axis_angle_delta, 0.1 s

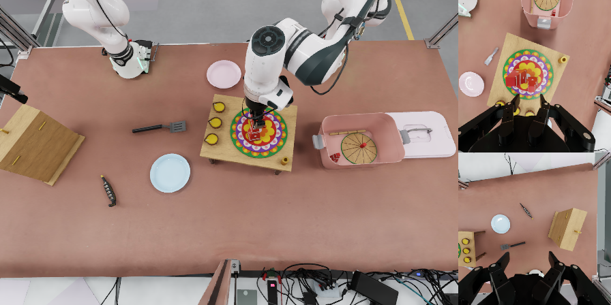R 515 -578 514, 0 3 -100, -12 -99 -3, 89. L 484 108 327, -1 1 -100, 99 16 -1, 51. Camera 869 35 1046, -34 -2 -94, 0 100 -2

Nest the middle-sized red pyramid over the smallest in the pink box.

left position: 0.0 0.6 -2.9; rotation: -0.74 -0.65 0.16 0.3; gripper: 5.1
